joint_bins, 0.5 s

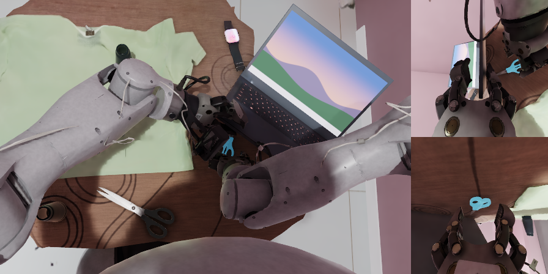R joints -23 -50 -41 -112 -105 -49 63, 254 -199 39, 45 -14 -88, 21 98 -4, 75. L joints 37 -91 -11 -46 128 -12 54, 302 -200 172, -33 -89 -31, -44 44 -79, 33. Camera 177 21 831, 16 -21 -96, -19 -96 18

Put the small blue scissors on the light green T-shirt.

143 112 106 138 140 148 125 159 128 128 128 128 128 128 128 68
